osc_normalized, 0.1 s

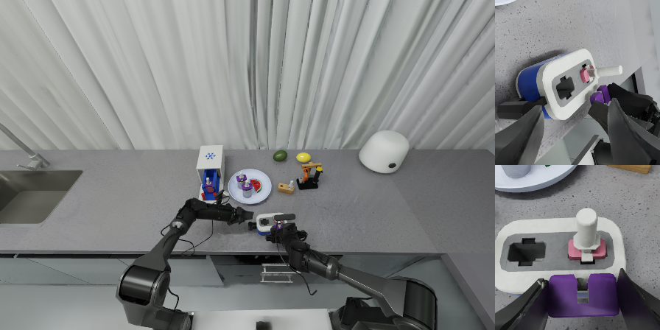R 276 -89 86, 70 9 -71, 8 -100 -4, 49. L 310 45 127, 13 -84 -52, -30 -54 79, 49. Camera -64 31 822, 69 0 -73, -2 -100 -2

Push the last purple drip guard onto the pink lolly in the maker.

[-0.003, 0.004, 0.001, 0.004, 0.002, 0.004, 0.86, -0.001, 0.006, -0.022, 0.032, -0.091, -0.063, -0.02]
